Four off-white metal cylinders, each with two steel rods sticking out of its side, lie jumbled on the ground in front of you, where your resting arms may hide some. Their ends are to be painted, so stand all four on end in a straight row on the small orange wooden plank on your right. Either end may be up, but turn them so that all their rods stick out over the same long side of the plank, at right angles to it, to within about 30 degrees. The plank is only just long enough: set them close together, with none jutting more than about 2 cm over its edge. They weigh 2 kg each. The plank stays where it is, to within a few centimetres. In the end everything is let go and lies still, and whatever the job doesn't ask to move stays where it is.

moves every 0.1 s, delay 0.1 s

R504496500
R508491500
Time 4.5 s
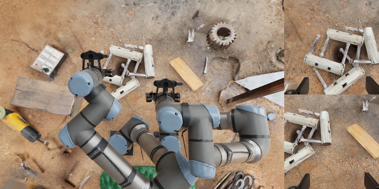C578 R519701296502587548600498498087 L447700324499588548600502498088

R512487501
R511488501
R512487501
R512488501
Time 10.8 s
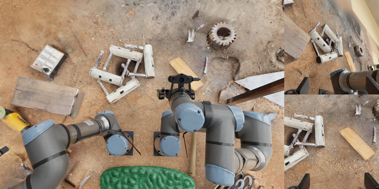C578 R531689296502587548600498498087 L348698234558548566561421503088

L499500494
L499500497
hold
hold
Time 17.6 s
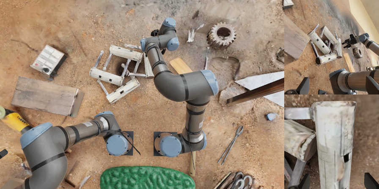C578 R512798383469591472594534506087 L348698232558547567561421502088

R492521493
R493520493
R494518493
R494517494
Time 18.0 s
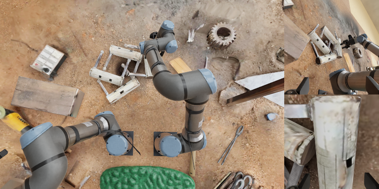C578 R510803382469591472594534506087 L348698232558547567561421502088

R495514495
R495513495
R496512495
R496511495
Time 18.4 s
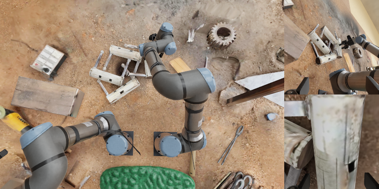C578 R509806381469591472594534506087 L348698232558547567561421502088

R497511496
R497510496
R497509496
R497508496
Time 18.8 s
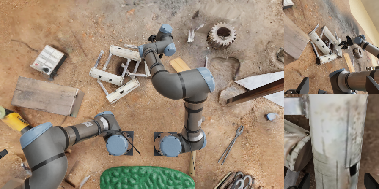C578 R508808380469591472594534506087 L348698232558547567561421502088

R497508497
R498507497
R498506497
R498506497
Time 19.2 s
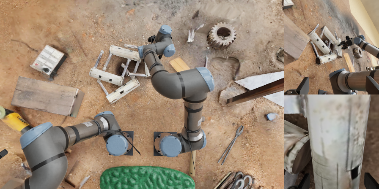C578 R508810380469591472594534506087 L348698232558547567561421502088

R498505497
R498505497
R498505497
R498505498
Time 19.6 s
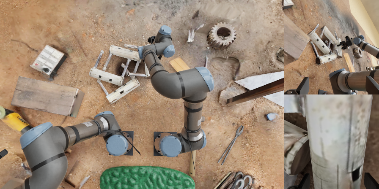C578 R508811380469591472594534506087 L348698232558547567561421502088

R498505498
R498505498
R498505497
R499505497
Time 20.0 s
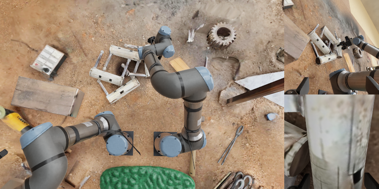C578 R507812379469591472594534506087 L348698232558547567561421502088

R499505497
R499504498
R499504498
R499503498
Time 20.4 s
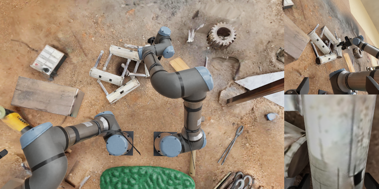C578 R507813379469591472594534506087 L348698232558547567561421502088

R499502498
R499502499
R500501499
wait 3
R500500499500499500460
R500500499500499500460
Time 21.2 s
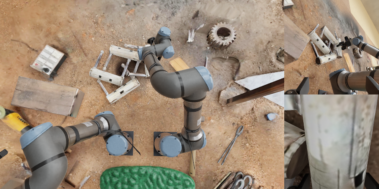C578 R507813379469591472594534506087 L348698232558547567561421502088

R500500500500499500460
hold
R500500500500500500460
R500500500500500500460
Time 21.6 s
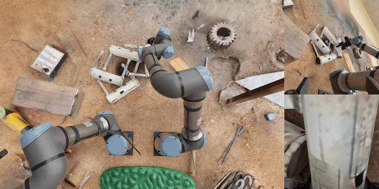C578 R507813378469591472594534507072 L348698232558547567561421502088

R500500501500500500460
R500500501500500500460
hold
hold
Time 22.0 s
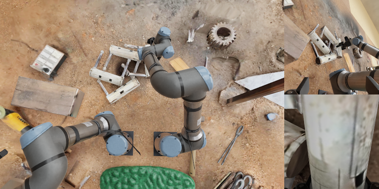C578 R507813378469591471594534507072 L348698232558547567561421502088

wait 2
R502494501
R503487501
R507475502
R509463503
R510456504502493502490
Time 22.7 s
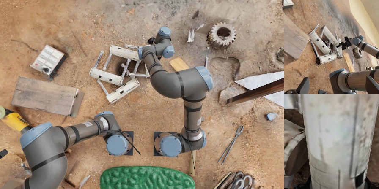C578 R508811378469590470594534506072 L348698232558547567561421502088

R511456504503486503490
R512460502503479504490
R512463501503475505490
R513465500503472505490
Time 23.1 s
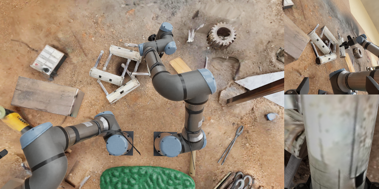C578 R511802378471590468592536518072 L348698232558547567561421502088

R513466500503471506490
R515466499503470506490
R516466498503470507490
R518466497502470507490
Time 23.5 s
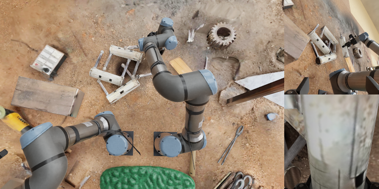C578 R514795378476590463582539541072 L348698232558547567561421502088

R519465496502470508490
R521464495502470508490
R522463495501470508490
R524462494501471508490
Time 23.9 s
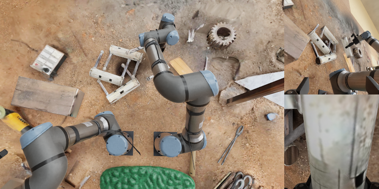C578 R519788376481589458567543560072 L348698232558547567561421502088

R525462493501471509490
R527461492500471509490
R529460491500471510490
R530459490499471510490
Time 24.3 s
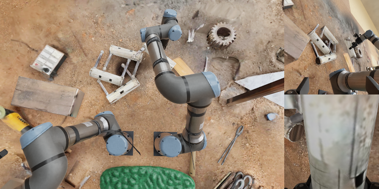C578 R525780374485587453547548574072 L348698232558547567561421502088

R532459489499471510490
R532459489499472510490
R532460489499474510490
R524469492499481507490
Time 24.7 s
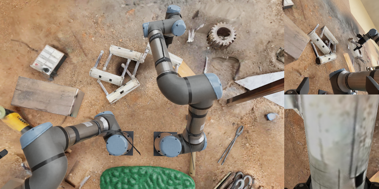C578 R533771371490585449523552582072 L348698232558547567561421502088

R516477494500487505490
R509485497500493503490
R504490499501497502490
R502493500
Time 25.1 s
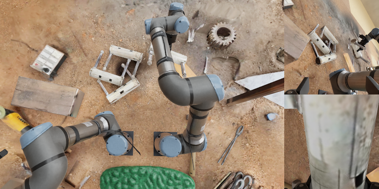C578 R537767370492584447512554584072 L348698232558547567561421502088

R501494500
R500495500
R500497500
hold
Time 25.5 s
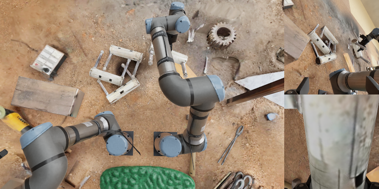C578 R537766370492585448512553584072 L348698232558547567561421502088

hold
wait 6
R501501500499499500490
R503502498499497500490
R507503495498493501490
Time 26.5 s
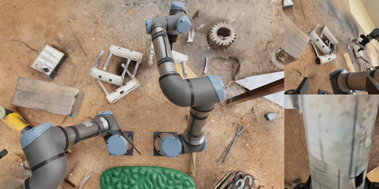C578 R537766369492585448512553584072 L348698232558547567561421502088

R512505491497489502490
R517506487496485503490
R523508483494481504490
R528510478492477506490
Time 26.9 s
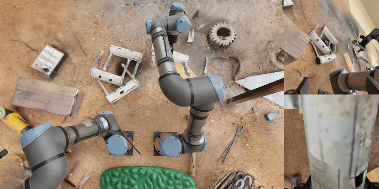C578 R540767367495584445503555583072 L348698232558547567561421502088

R533510475490473507490
R537510471488470509490
R541510469487467511490
R544509466485464513490
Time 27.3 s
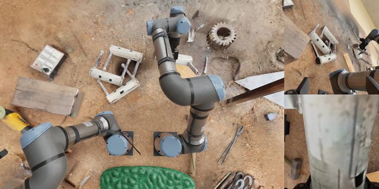C578 R548769361504579438480561577072 L348698232558547567561421502088

R546508465482463515490
R548506463480461517490
R549504463478461518490
R550502463476460520490
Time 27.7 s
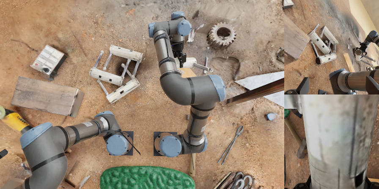C578 R559771353515570431451566556072 L348698232558547567561421502088

R550500463474461522490
R550498464472462523490
R550496466471463524490
R548495468470464525490
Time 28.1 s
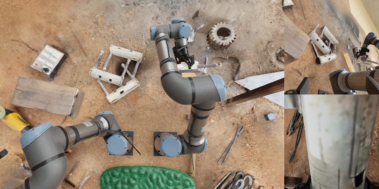C578 R569771345526560424428564527072 L348698232558547567561421502088

R547494470469466525490
R545493472468468525490
R542492474468470525490
R540491476469473525490
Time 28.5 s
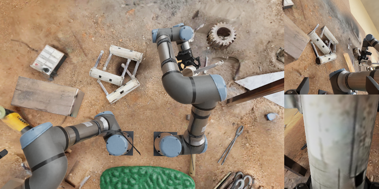C578 R581770338537547420414549489072 L348698232558547567561421502088

R536491479470476524490
R533492482472478522490
R529492485474481520490
R526493487477484517490
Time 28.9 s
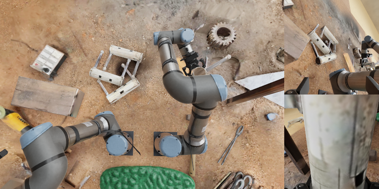C578 R590768332547535419412522458072 L348698232558547567561421502088

R522494489480487515490
R517495491484490512490
R513496494488493508490
R508498496492495505490
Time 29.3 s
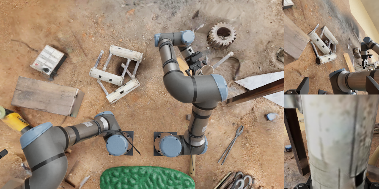C578 R595766330552528419415504447072 L348698232558547567561421502088

R505499497495497503490
R503499498497498501490
R502499498
hold
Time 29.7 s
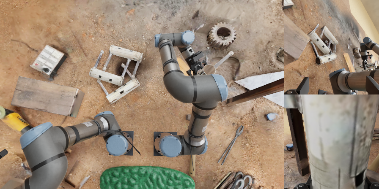C578 R596766329553527420417500445072 L348698232558547567561421502088

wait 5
R501503501
R503506501
R505509501
R507511501
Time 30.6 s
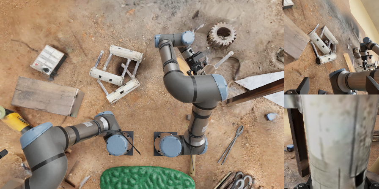C578 R597767329554526420417500444072 L348698232558547567561421502088

R507511501
R506509501
R505508500
R504508500
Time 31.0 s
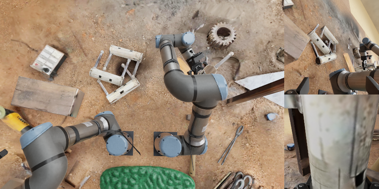C578 R598769329554526420417500445072 L348698232558547567561421502088

R504508500
R504507500
R504507501
R503506501
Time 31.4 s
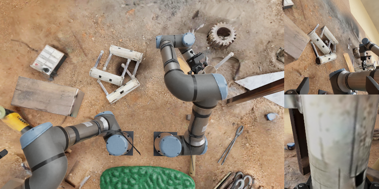C578 R599770329554526420417500445072 L348698232558547567561421502088

R503506501
R503506500
R502505500
R502505500
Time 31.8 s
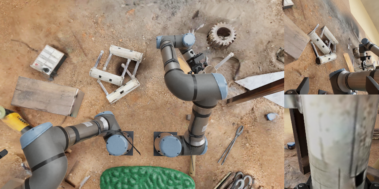C578 R600772329554526420417500445072 L348698232558547567561421502088

R502505500
R501505500
R501505500
R501505500
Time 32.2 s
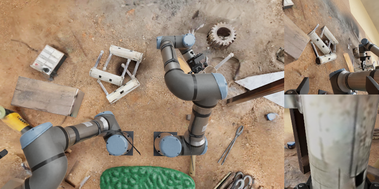C578 R600773329554526420417500445072 L348698232558547567561421502088

R501505501
R501505501
R501505501
R501504500
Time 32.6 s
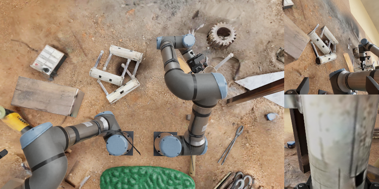C578 R600774329554526420417500445072 L348698232558547567561421502088

R501503500
R501502500
R501502500
hold
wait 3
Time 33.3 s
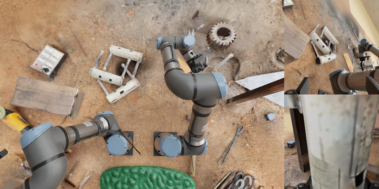C578 R600775329553526420417500445072 L348698232558547567561421502088

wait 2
R500501500
R500502500
R500502500
R500503500
R500503500
R500503500
R500503500
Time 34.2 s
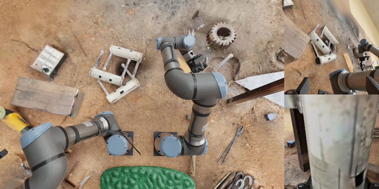C578 R600775329553526420417500445072 L348698232558547567561421502088

R500503500
R500503500
R500503500
R500503500
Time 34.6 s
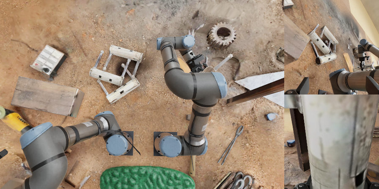C578 R600776329553526420417500445072 L348698232558547567561421502088

R500503500
R500503500
R500503500
R500503500
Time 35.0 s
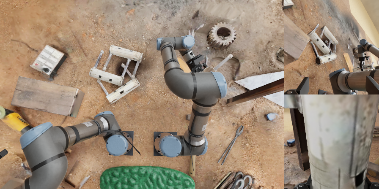C578 R600777329553526420417500445072 L348698232558547567561421502088

R500503500
R500503500
R500503500
R500503500
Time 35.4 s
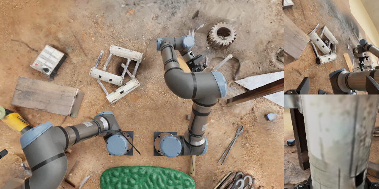C578 R600777329553526420417500445072 L348698232558547567561421502088

R500500500
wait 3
R500500500500500500516
R500500500500500500516
R500500500500500500516
R500500500500500500516
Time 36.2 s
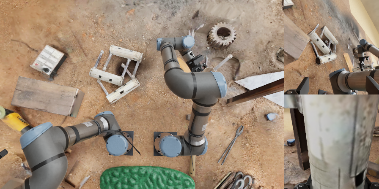C578 R600777329553526420417500445072 L348698232558547567561421502088

R500500500500500500516
hold
hold
hold
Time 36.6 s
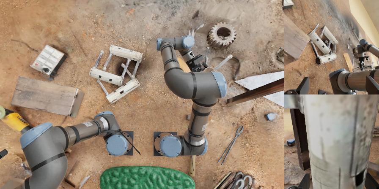C578 R600777329553526420417500445087 L348698232558547567561421502088

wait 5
R497494505
R493489510
R487478519
R482470527
R477462533502501497500
R473456538504502494500
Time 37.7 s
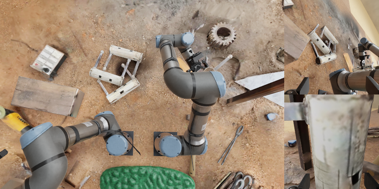C578 R597772334553526420417500445087 L348698232558547567561421502088

R474459534508504488500
R476464529512505483500
R478468524515507479500
R479471520516508476500
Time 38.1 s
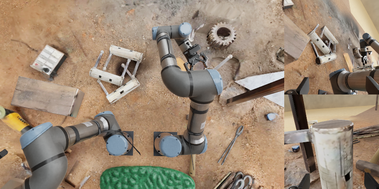C578 R591762342553527420415513448087 L348698232558547567561421502088

R478472518517508474500
R477471517518508474500
R475470517518509473500
R474468517518509473500
